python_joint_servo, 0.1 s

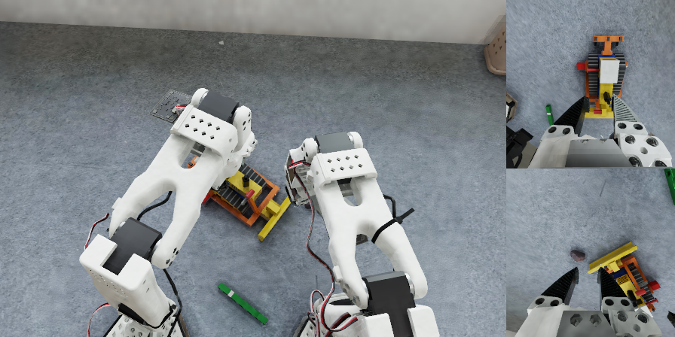R joints -13 -10 21 75 100, 175 -71 75, 5 1 -100, -34 94 -1, 16. L joints 22 10 -11 90 -3, 201 22 95, 1 -1 -100, 86 -51 1, 26. Camera -2 0 553, 41 -1 -91, 3 -100 3
right.servo_j([-0.234, -0.173, 0.370, 1.313, 1.749])
right.gripper.move(0.016)
left.servo_j([0.392, 0.181, -0.192, 1.575, -0.055])
left.gripper.move(0.026)

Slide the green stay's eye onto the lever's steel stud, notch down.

right.servo_j([-0.226, -0.212, 0.389, 1.329, 1.509])
right.gripper.move(0.017)
left.servo_j([0.496, 0.029, -0.023, 1.616, 0.048])
left.gripper.move(0.021)
